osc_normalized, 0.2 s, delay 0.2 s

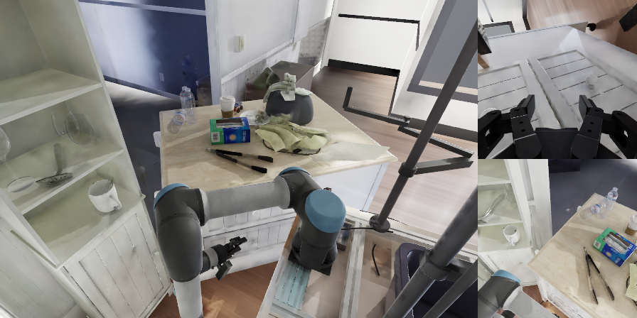R 288 -20 385, -38 -85 -36, 35 23 -91, 56. Camera 10 575 1344, 35 -72 -60, -90 -43 0

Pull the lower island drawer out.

[-0.010, -0.024, -0.058, 0.004, 0.002, 0.023, -0.32]
